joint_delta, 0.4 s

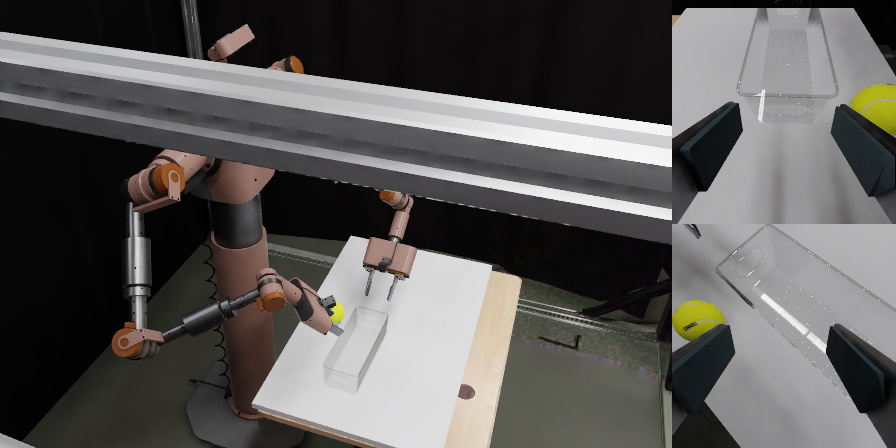R joints 118 -47 -116 -108 62 73 -6, 424 -274 129, 41 47 -78, 67 -74 -9, 63. L joints -123 -96 141 -70 -61 58 52, 497 -88 102, -4 -79 -61, -100 4 0, 61. Camera 865 -1476 1328, -28 78 -56, 94 34 0

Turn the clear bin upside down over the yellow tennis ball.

R501564507667742453143499 L500500500500500500500499
